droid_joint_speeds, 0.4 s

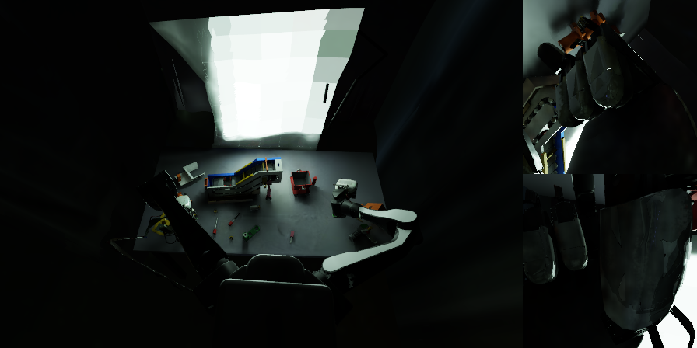R joints -38 -53 54 99 57 -138, 434 -310 58, 11 14 -98, -86 51 -3, 26, tips 30 97 73, 32 45 78, 27 73 8, 43 70 -3, 56 69 -17. L joints 90 -41 35 -70 -73 70, 285 394 55, 23 -28 -93, 83 55 4, 22, tips 27 -93 79, 28 -45 81, 22 -72 16, 38 -71 6, 54 -70 -5. Camera -198 31 1221, 54 4 -84, 9 -100 2

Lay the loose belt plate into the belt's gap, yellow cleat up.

[0.00, 0.00, 0.02, 0.00, -0.02, -0.01, 0.67, 0.000, 0.000, 0.000, 0.000, 0.000, 0.000, 0.000, 0.000, 0.000, 0.000, 0.000, 0.000, 0.000, 0.000, 0.000, 0.00, 0.00, 0.00, 0.00, 0.00, 0.00, 0.71, 0.000, 0.000, 0.000, 0.000, 0.000, 0.000, 0.000, 0.000, 0.000, 0.000, 0.000, 0.000, 0.000, 0.000, 0.000]
